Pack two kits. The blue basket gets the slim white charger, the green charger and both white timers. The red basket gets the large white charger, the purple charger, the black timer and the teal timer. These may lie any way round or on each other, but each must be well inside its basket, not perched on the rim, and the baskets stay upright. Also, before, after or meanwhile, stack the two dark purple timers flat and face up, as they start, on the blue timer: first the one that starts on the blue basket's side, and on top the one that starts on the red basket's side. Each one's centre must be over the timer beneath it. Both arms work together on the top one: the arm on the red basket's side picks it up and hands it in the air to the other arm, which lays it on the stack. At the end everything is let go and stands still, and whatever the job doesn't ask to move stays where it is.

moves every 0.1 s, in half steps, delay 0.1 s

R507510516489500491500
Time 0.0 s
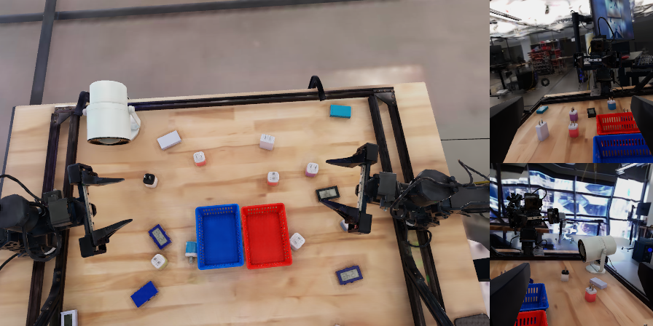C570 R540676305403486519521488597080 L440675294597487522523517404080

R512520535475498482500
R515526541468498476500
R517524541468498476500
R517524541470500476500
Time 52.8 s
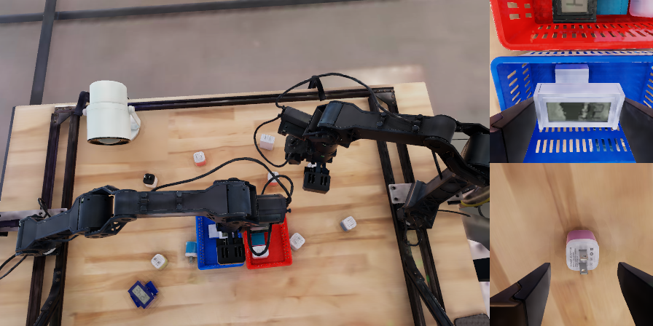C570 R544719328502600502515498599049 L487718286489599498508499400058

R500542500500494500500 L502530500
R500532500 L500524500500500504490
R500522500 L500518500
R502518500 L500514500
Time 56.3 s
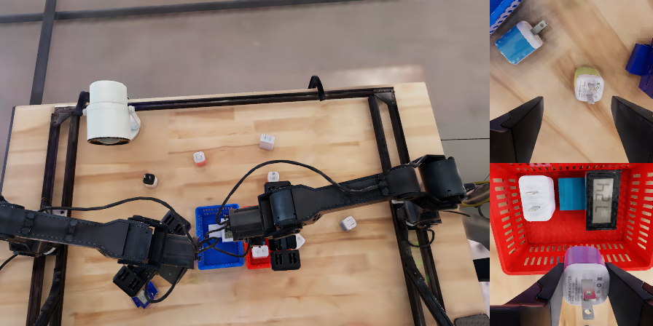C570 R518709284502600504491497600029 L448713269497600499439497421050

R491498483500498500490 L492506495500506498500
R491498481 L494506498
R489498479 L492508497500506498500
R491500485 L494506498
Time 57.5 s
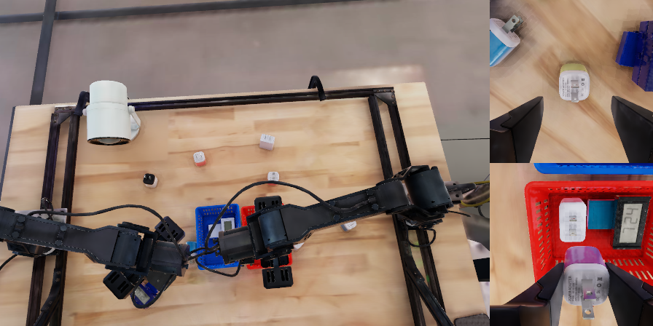C570 R514708276501600504488496599029 L444716268499600499432499426050

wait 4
R508516501 L500516500
R518530501 L500530500
R520548501 L502544502
R514556501 L502546502500502500500
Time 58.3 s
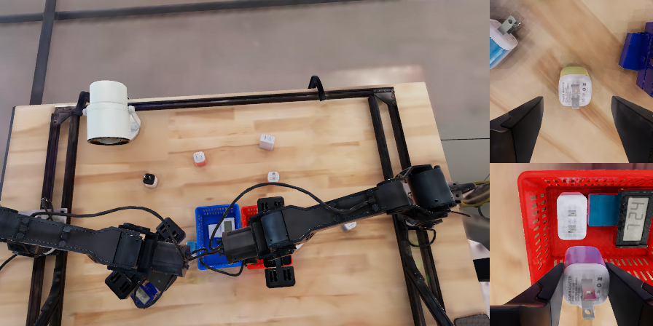C570 R516713277502600504489496599029 L444721268499600499432499426050

R510556499 L500540502
R502546498 L500532502
R500532500 L500524500
R502528500 L500520500
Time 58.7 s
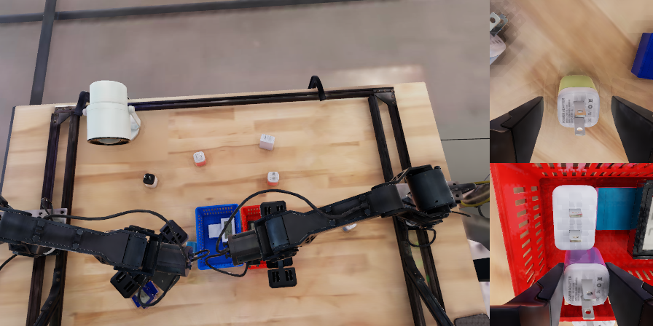C570 R517722276501600504489496599029 L444727268499600499432499427050

R502520500 L498510500500500502460
R500516500 L500504500500500502460
R498506500500500500514 L500500500500500500462
R502502500498500498510 L500502500500500500472
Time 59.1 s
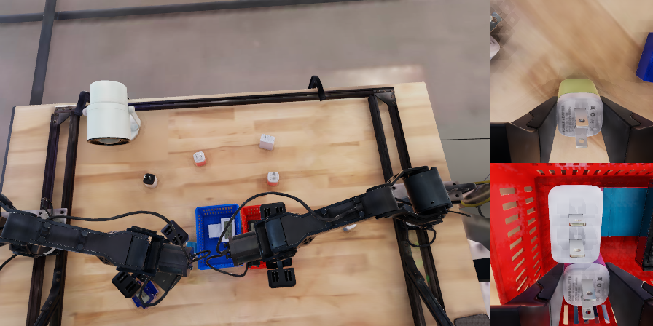C570 R518726277501600504489496599029 L444729268499600499432499427029

R502500500500500500509 L498502500500500500472
L498500500500500500472
hold
hold
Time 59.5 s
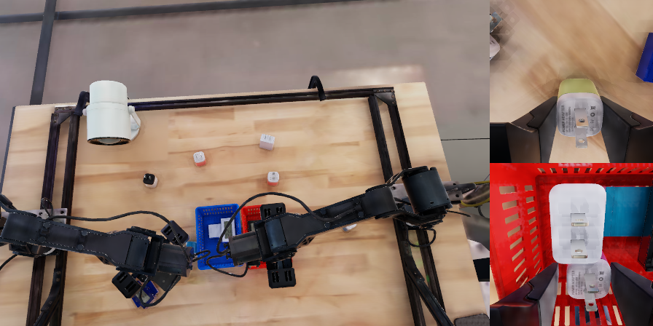C570 R518726276502600503489497599037 L444729268499600499432499427028

hold
L500498500
R500484500 L500496500
R500468500 L500494500
R496446500 L502490500
R500436500 L502490500
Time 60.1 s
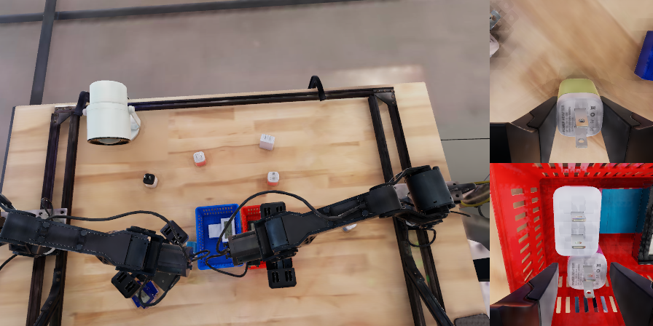C570 R517722276501600503489497599037 L444728268498600499432498427028

R497430508 L502488500
R499434516500504500500 L502486500
R497456540500508500505 L502482500
R496478558500510500505 L504478500
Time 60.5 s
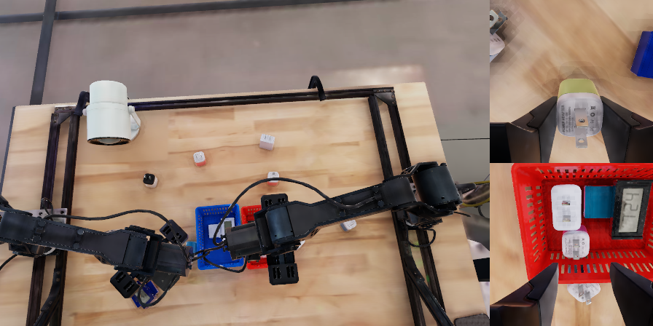C570 R517708280502600503491497600039 L444726268498600499432498427028

R495496570500512500500 L504474500500496500490
R495500572500510500500 L506468500500494500490
R497504572500510500500 L506466502500488500490
R497504572500510500500 L510464503500482498490
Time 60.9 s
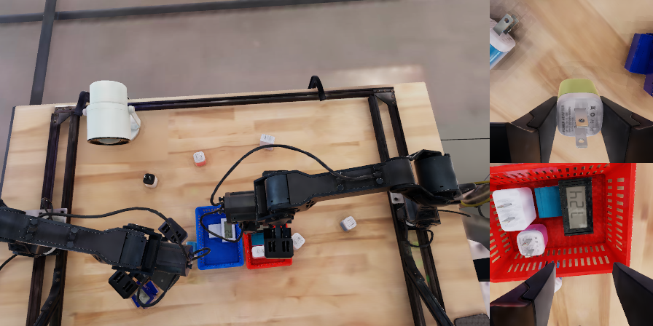C570 R517708292502600503498497600042 L445721268498600499434498425028

R497504570500510500500 L514462503500478498490
R497504570500510500500 L518462503500478500490
R495504572500510500500 L528464506500476500490
R495504572500512500500 L532470506500476500490
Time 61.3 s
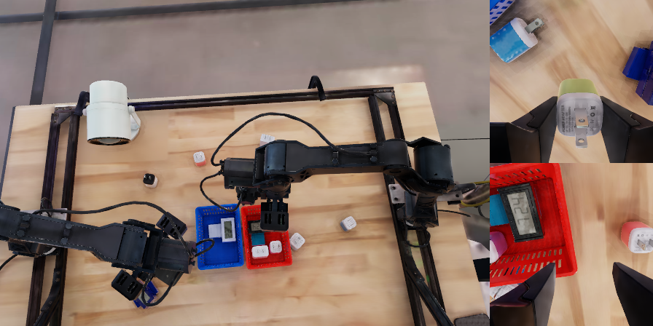C570 R516708306502600502505497600042 L448714269499600499445499416028

R495504572500512500500 L540476507500474500490
R495504570500510500500 L544482507500474500490
R495504572500510502500 L549490509500472500490
R497504572500510502500 L553498510500470500490
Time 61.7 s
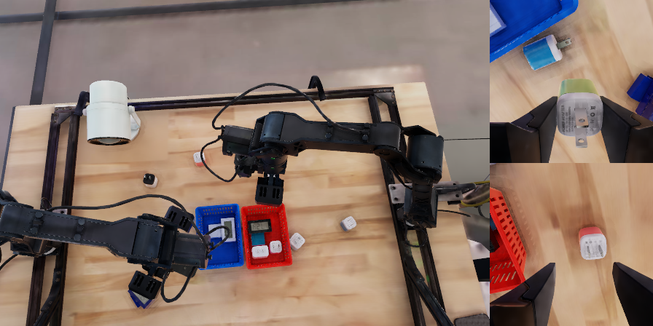C570 R515709320502600502513498599042 L456710270498600499461499408028

R497504570500510500500 L557502510500470500490
R495502572500510500500 L557504512500468498490
R496504564500510500500 L555504510498470498490
R496502556500508500500 L547504509500474500490
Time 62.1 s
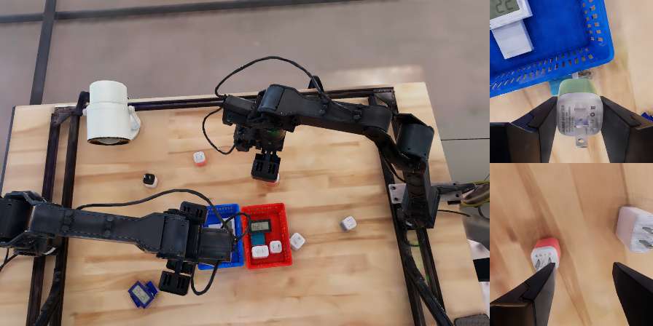C570 R515710334502600502520498598042 L467710272499600500481499402028

R497504544500506500500 L542502507500478500490
R498502524 L522502503500488500490
R497500520 L520502503500490500490
R497500522500502500500 L522502503500488500490
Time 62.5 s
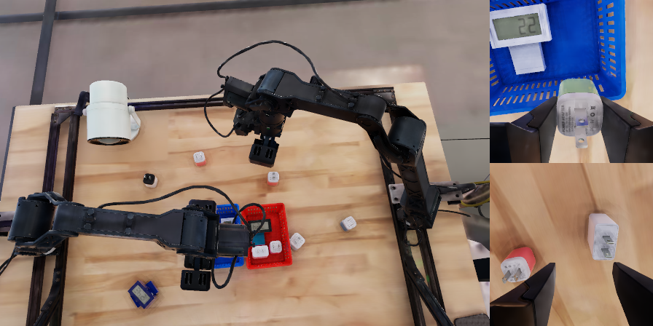C570 R514710342502600502524498597042 L474712273498600500494500400028

R499502522 L522502503500488500490
R499502518500504500500 L516500503500490500490
R499500514 L514500503500494500490
R499500512 L512500503500494500490
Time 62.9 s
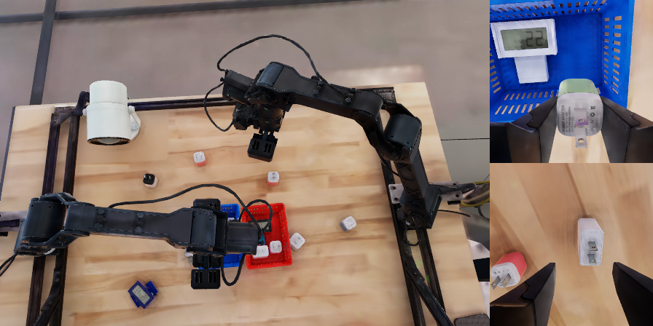C570 R514711346502600502526498597042 L478712274498600500502500400028

R499500512 L510500503500494500490
R499502510 L510500503500494500490
R499502512500502500500 L510500503
R499500510 L508500503500496500490
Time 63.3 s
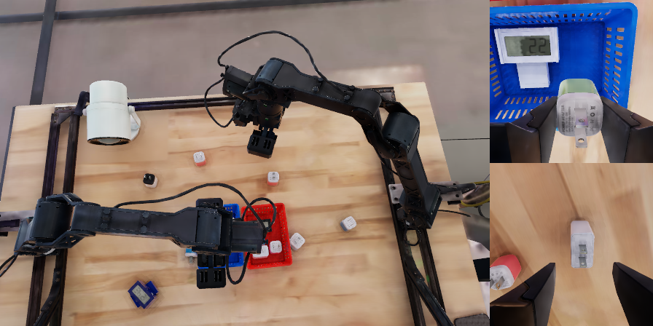C570 R514711348502600501526498596042 L480712274498600500505500400028

R500500504 L506500500
hold
hold
hold
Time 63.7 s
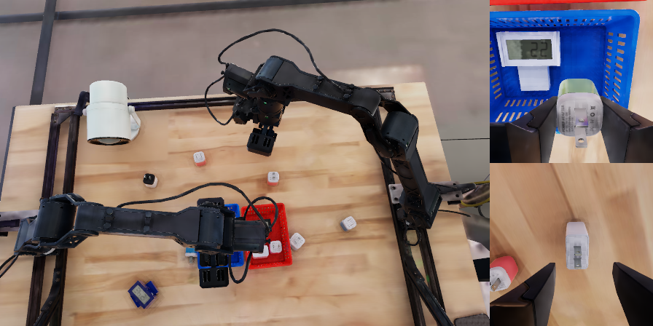C570 R514711349502600501527498596042 L480712274498600500506500400028

hold
R498516498 L494512500
R498530496 L488528499
R500544496 L484542501
R498546496 L484550499
R498540498 L490546499
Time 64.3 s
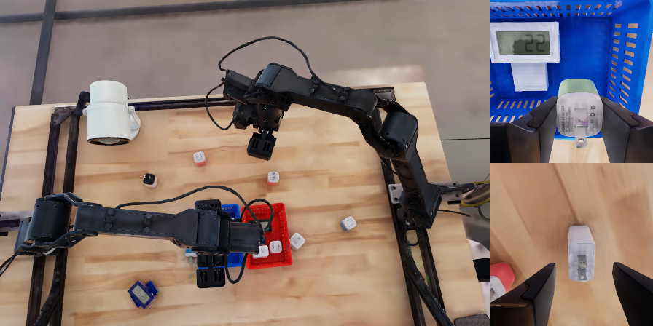C570 R514718348502600501527498596042 L477720274498600500506500400028

R500532498 L494540500
R502524500 L500528500
R500518500 L498524500
R500510500500498500460 L500518500
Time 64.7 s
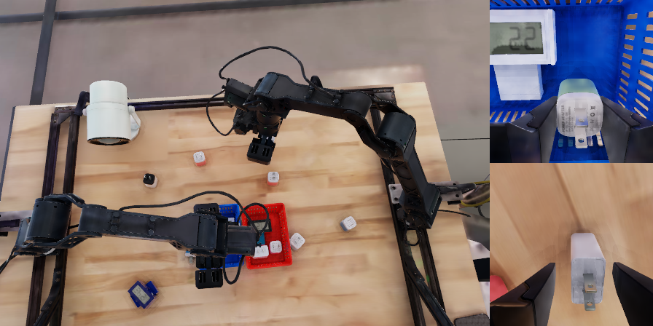C570 R514723347502600501527498596042 L477725274498600500506500400028

R502504500500498500460 L500514500
R502502500500500500470 L500508502500498500514
R500500500500500500479 L500504500500500500510
R500500500500500500479 L500500500500500500509
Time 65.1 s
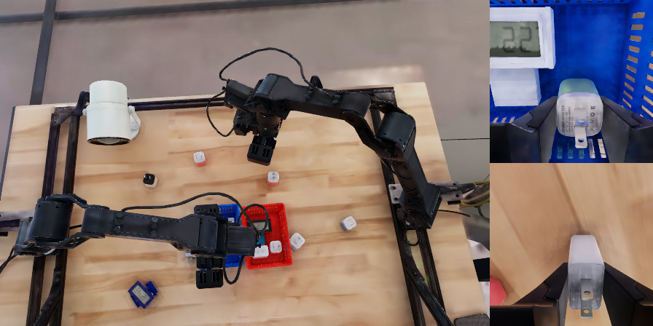C570 R514724347502600502526498596022 L477728274498600500507500400038

R500500500500500500479
hold
hold
R500488500
R500472500
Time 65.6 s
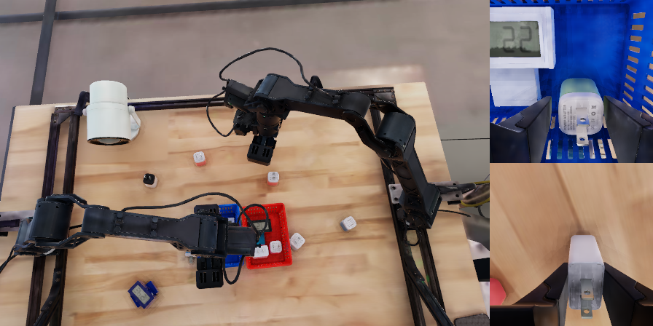C570 R514723348502600502526498596022 L477728274498600500507500400038

R498450496 L500484500
R499438490500496502490 L500468500
R495434480500494504490 L500446500
R496438468500492504490 L498434500
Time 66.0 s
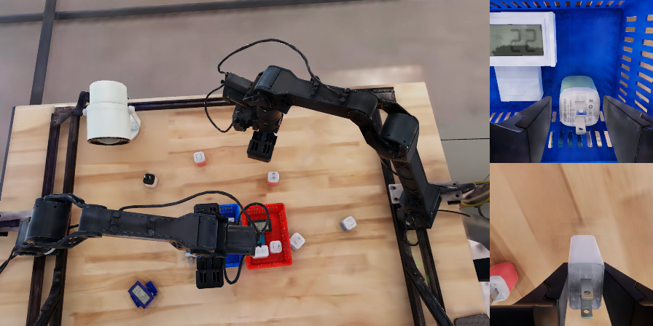C570 R514713346502600501524498597022 L477722274498600500507500400038

R493448453500492504490 L488432503
R492456443500492504490 L478434505
R488470435500492504490 L463446508500500500540
R488480433500492504490 L451456509500502500540
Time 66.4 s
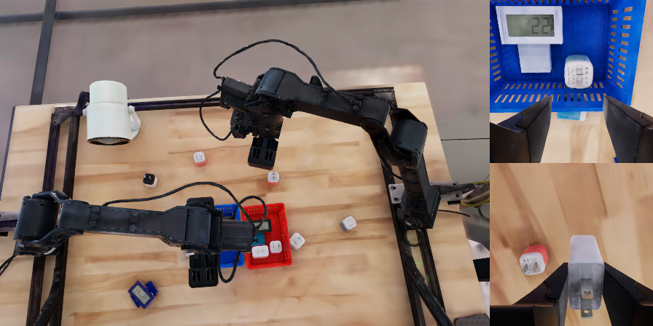C570 R512705337499600502519499598022 L474710275498600500507500400044

R487490431500492504490 L441470512500502500529
R487498431500492504490 L439478512500502500509
R483498431500492504490 L437488514
R481498431500492504490 L439494512
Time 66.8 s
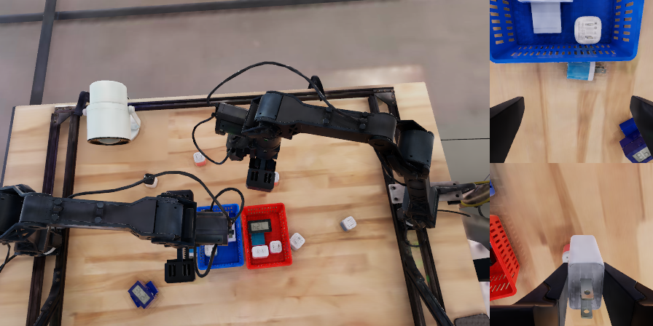C570 R509703322496600502513499599022 L461704277498600500506500400079

R478498432500492504490 L439498512
R476498432500492504490 L439498514
R472498434500492504490 L441496514
R472498434500492504490 L441498514
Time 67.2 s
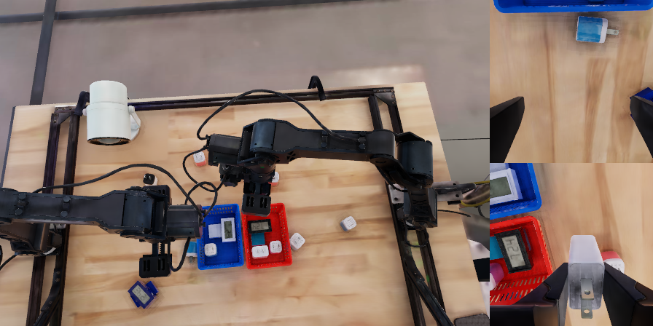C570 R505703310494600501508499600022 L451703279498600499506500400079

R470498436500492504490 L441498514500502500500
R468498438500492504490 L443498516
R466498438500492504490 L445498516
R466500438500492504490 L445498516
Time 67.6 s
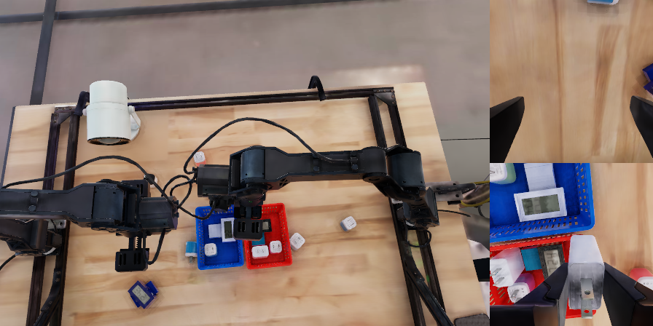C570 R499703297492600501502499600022 L439702282499600499505499400079

R464500437500492504490 L447498517
R462500437500492506490 L449496519500502500500
R478500462500496504490 L469498512
R482502469500496502490 L473498510
